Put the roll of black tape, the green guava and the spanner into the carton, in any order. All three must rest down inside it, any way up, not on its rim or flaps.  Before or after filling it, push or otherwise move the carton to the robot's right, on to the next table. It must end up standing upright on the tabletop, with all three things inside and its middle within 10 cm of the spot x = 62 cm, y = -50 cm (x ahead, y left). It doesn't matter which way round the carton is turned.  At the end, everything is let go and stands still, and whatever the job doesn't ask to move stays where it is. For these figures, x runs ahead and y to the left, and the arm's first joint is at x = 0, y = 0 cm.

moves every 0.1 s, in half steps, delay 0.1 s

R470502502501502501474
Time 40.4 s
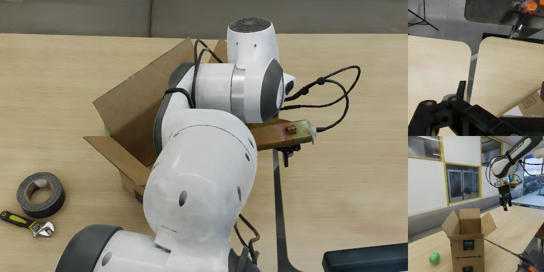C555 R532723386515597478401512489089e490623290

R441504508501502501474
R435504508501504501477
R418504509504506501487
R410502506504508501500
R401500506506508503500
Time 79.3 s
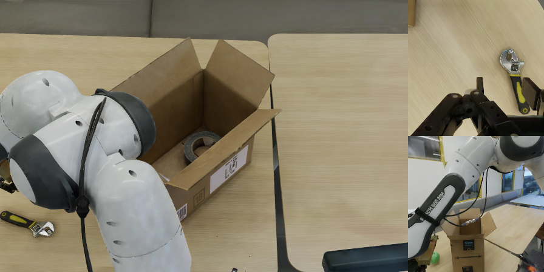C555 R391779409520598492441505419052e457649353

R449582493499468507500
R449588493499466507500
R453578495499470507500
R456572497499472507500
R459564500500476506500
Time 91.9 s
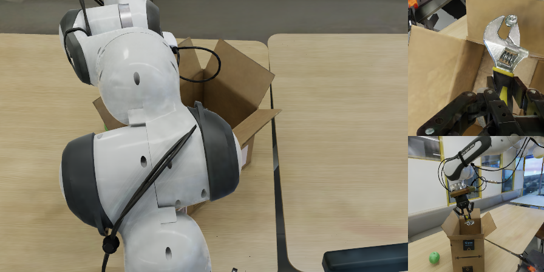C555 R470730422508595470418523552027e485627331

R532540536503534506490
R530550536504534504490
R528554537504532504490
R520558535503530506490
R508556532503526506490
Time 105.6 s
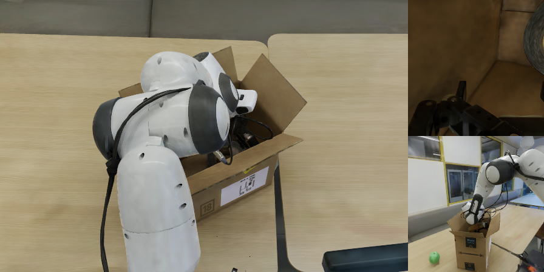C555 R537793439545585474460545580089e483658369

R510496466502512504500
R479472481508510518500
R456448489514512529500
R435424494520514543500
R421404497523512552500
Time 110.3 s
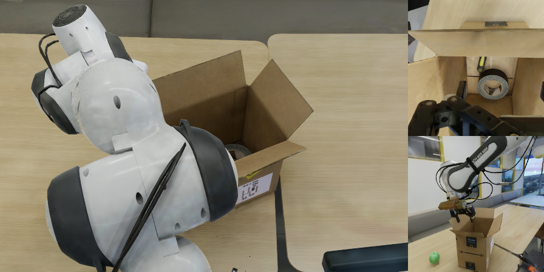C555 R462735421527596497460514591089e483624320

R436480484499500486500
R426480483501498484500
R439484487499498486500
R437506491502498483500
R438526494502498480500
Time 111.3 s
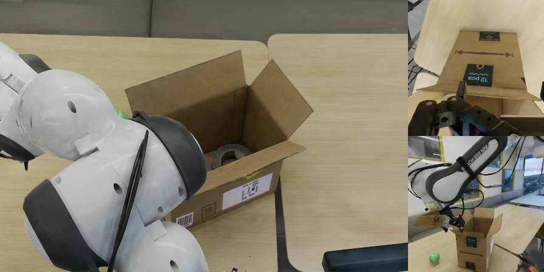C555 R438737413544590506459514590089e475626323

R501578514502500483500
R505584515501498487500
R513586518502498489500
R523594519502498489500
R522582515501498490500
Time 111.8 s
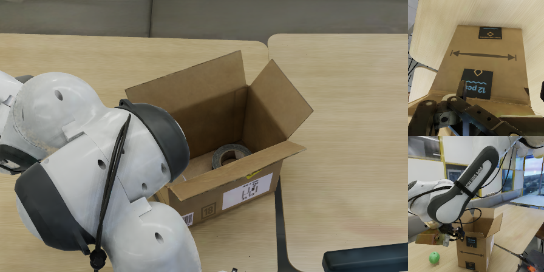C555 R439751415552585509459515590089e470630331

R526586513501498490500
R529588516501498490500
R533596514502498489500
R527582512501500490500
R527586512501500490500
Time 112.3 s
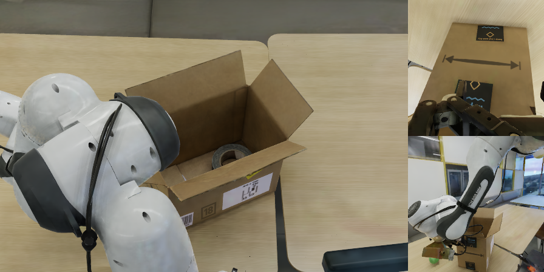C555 R444765416558581512459516590089e466635338

R527588515503498491500
R530596517504498490500
R527582515501498490500
R529586513501498490500
R529588516502498489500
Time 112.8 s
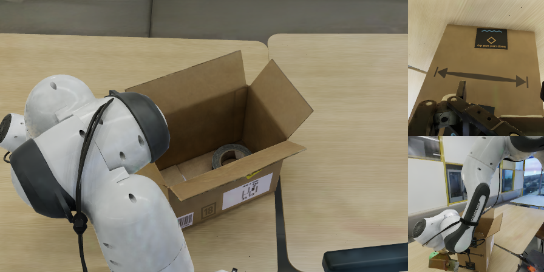C555 R450779417562577514459516590089e462641346

R530594520504498487500
R525584520502498489500
R521578522503498491500
R519570523503498491500
R518562522503500491500
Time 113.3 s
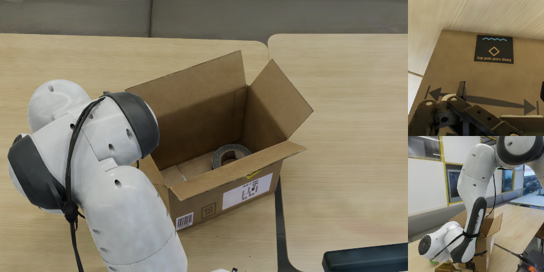C555 R455792417566574517459516590089e458648352

R516554521501500493500
R512548519501498493500
R512542519
R511538518
R510536515
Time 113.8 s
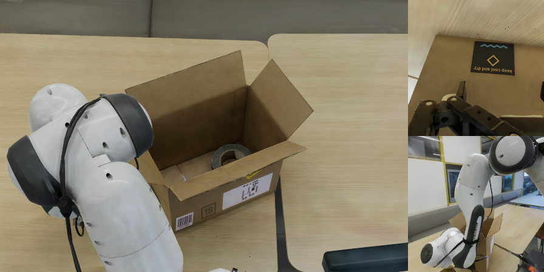C555 R457799418568571518459516590089e455653355

R510534515501500496500
R510534515
R510530515
R508524515
R506520514
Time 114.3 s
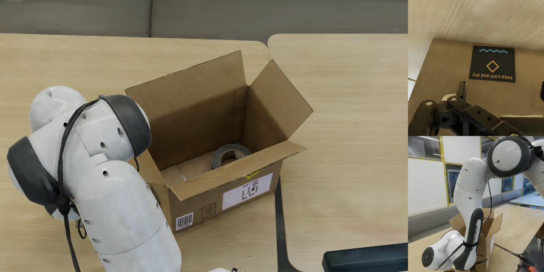C555 R458803419568571518459516590089e454656357

R506516514
R505516513
R506514511
R505514510
R503512508
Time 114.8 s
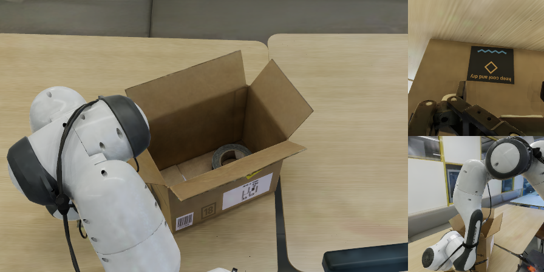C555 R458804420569570518459516590089e453657358

R502506504
hold
hold
R499496499
R500496500
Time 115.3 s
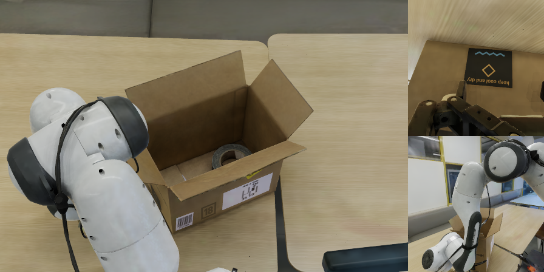C555 R459805421569570518459517590089e452658359

R501496499
R501496499
R501496499
R501496499
R501496499
R501496499
R501496499
R501496499
R501496499
R500496497
R500498497
R501498496
R501498496
R501500496
R521500506
R540500516
R558500526
R565502530
R568502544501508501500
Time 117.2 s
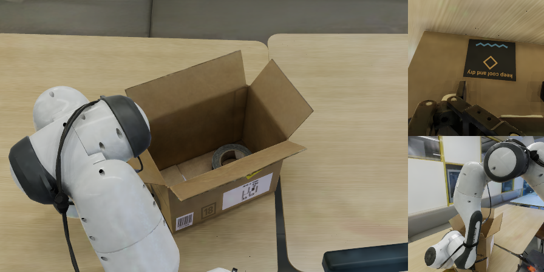C555 R464805423570569518459517590089e454658359

R573502554503516503500
R567504557503520503500
R573508562503522503500
R576514562503522503500
R564518551501520501500
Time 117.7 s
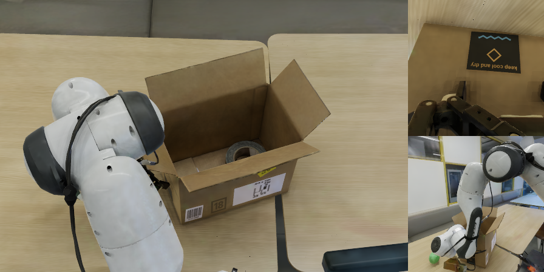C555 R475802431570570515466514593089e459658362

R570524551501520501500
R573526554501522501500
R565526547501518501500
R574526550501520501500
R581526551501520501500
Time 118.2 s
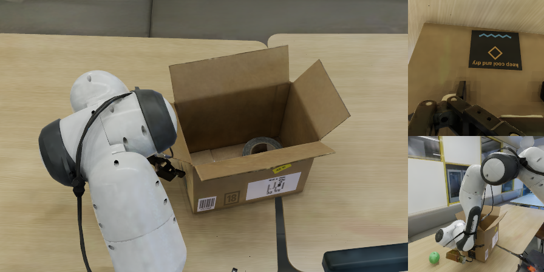C555 R487802440571570510475512596089e463660366

R571526544501518501500
R577526547501520501500
R582528547501522501500
R571526541501518501500
R578526542501520501500
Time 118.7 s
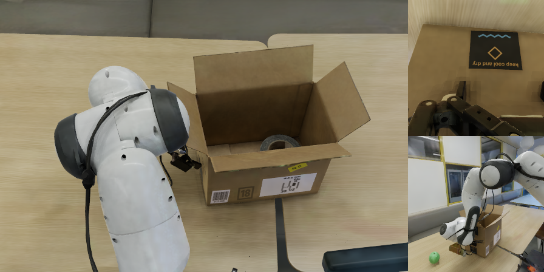C555 R499802447571570504485509598089e468664369

R585528541501520501500
R575528537500518500500
R583528537500520500500
R589528536500522500500
R578526531500520500500
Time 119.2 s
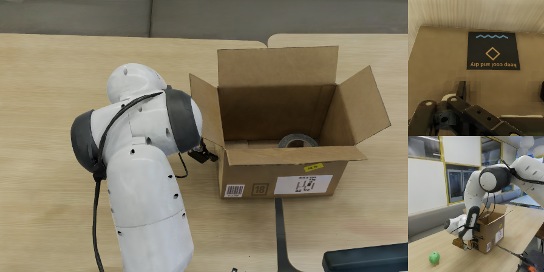C555 R512802453571571499494507600089e473668373

R586524531501520499500
R590524529501522499500
R579524524501520499500
R584524524500520500500
R591524522501522499500
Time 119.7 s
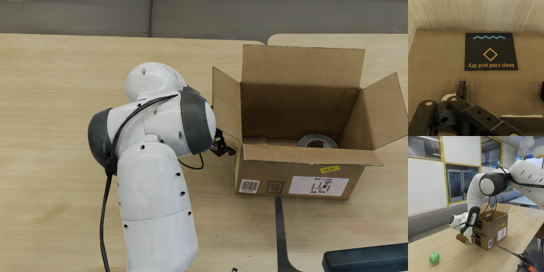C555 R526802458570571494504504600089e479672376

R580524520499520499500
R588524519500520497500
R593524518500522497500
R581524515499518499500
R588526514500520500500
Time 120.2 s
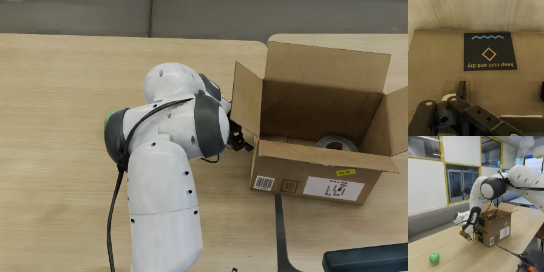C555 R540802461570571489514502599089e485677379

R592526512500522500500
R581524510500520500500
R588524508500520497500
R592526507500520497500
R581528504500518497500
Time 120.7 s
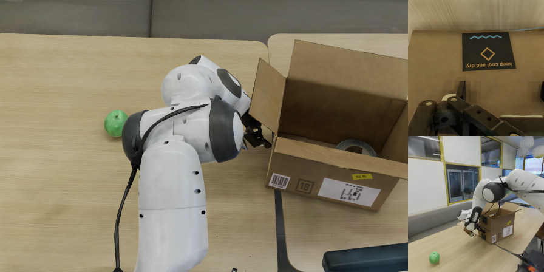C555 R554802463568571484523500597089e491682380

R586528501500520500500
R592528501500522500500
R579526500500520500500
R585526497500520500500
R581528496500520500500
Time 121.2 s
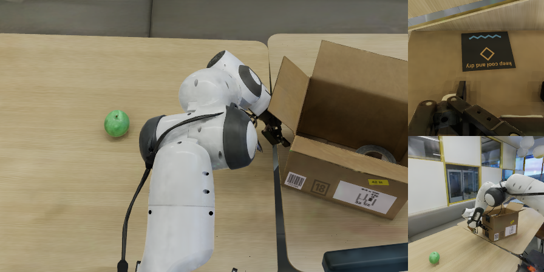C555 R569802463567571478533498594089e498688381

R576528494500518500500
R556528495500514500500
R549528494499514499500
R542528493499512499500
R541528491499512501500
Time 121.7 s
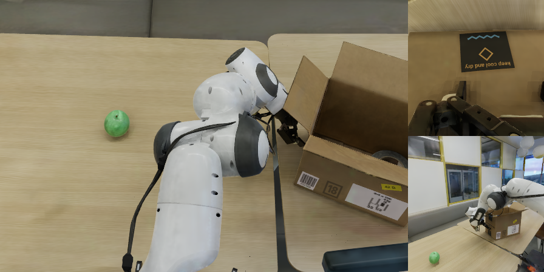C555 R580802463566571475539496592089e504694381

R536528490499512501500
R535526489499510501500
R532526489499510501500
R529526489499510501500
R529526489499510501500
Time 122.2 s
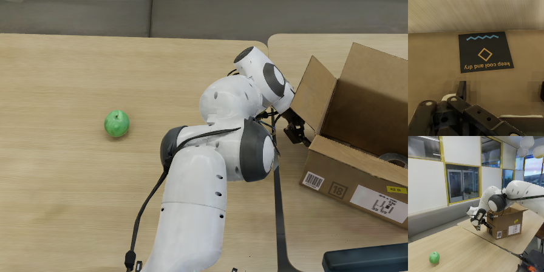C555 R585802463565571473543495590089e506698381

R528526488497510500500
R522528488497508500500
R515528490497506503500
R510528490497506503500
R508526488497506503500
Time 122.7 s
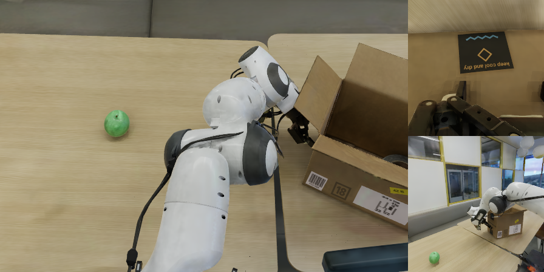C555 R588802463565570472544495590089e508700381

R508526488497506503500
R508526488497506503500
R508524491
R507516496
R504508498
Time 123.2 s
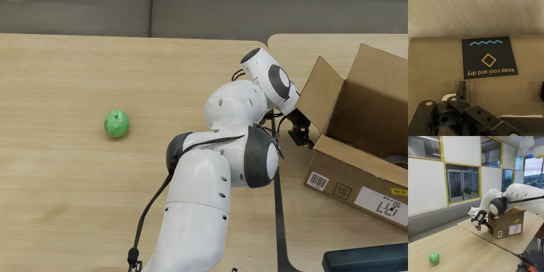C555 R588804462564571470546496589089e509703381

hold
hold
hold
hold
hold
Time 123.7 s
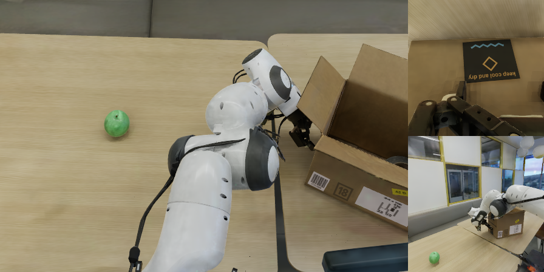C555 R589805461564571469547497588089e509705381

hold
R472488512500496500500
R447478525501494501500
R439476528500494503500
R415470536500488506500
R402468535497484509500
R392468534498482511500
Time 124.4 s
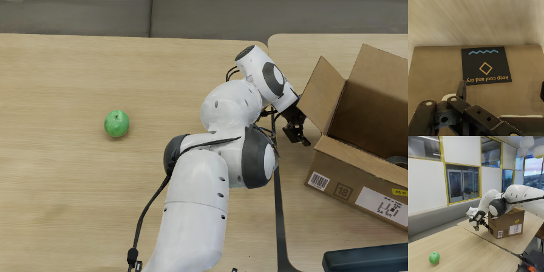C555 R583804466564572472544496590089e507704381

R412474519497486509500
R410474517499484510500
R407476518498482511500
R397476522499480513500
R413478517499482510500
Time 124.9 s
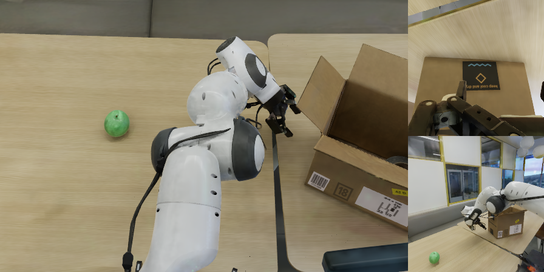C555 R569801472562574477535500594089e501699382

R410478517499482510500
R406478519500480511500
R396478524499478513500
R413480517500482511500
R410478517499482510500
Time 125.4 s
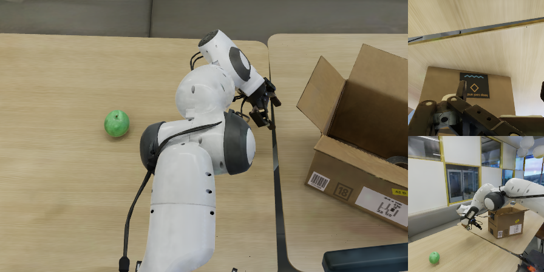C555 R555798477560578482526502597089e497694382

R405478520500480511500
R395478525499478513500
R411480516500482511500
R409480516500482511500
R404480518500482511500
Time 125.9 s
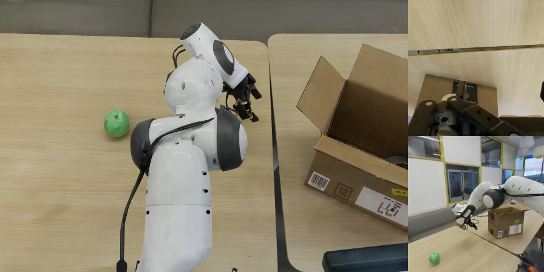C555 R542795482557581487516504599089e493691382

R393480521499480513500
R409482516500484511500
R406482516500482511500
R403482516500480511500
R393482521500478511500
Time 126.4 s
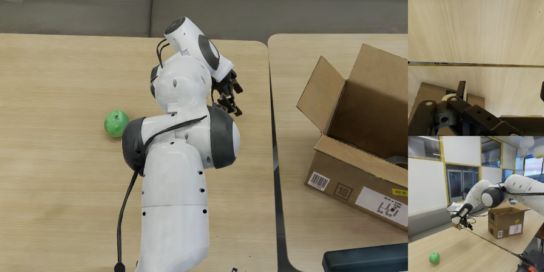C555 R528793486554584492507506600089e489689382

R410484515500482508500
R404484515500482511500
R400486514500480511500
R389486517501478514500
R408486513502482510500
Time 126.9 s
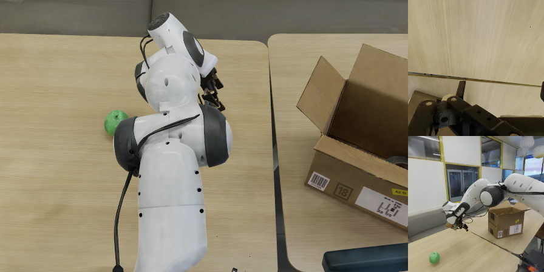C555 R514792490549587496496507600089e486688382

R403486511502482510500
R398488509500480511500
R387490510500478511500
R405490508502482510500
R403492505502480510500
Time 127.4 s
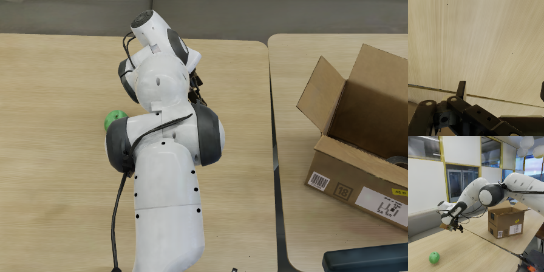C555 R499792492544590500485507599089e482687381

R397492505500480511500
R387494504500478511500
R405492502502482510500
R402494499502480510500
R397498497500480511500
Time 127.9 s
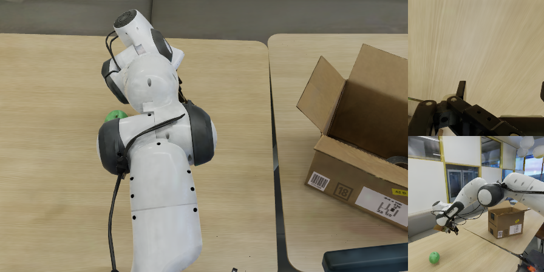C555 R484792493539592504475507597089e479687381

R387500493502478513500
R405498494502482510500
R402502488502482510500
R398506484500480511500
R386508481500478511500
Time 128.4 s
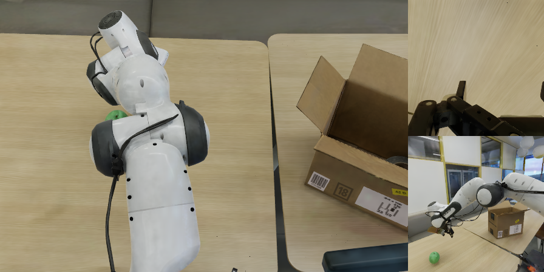C555 R470792494532594507465505594089e475687380

R405508482500482508500
R403510478500480508500
R399514477500480511500
R393516474500478511500
R407514476502482510500
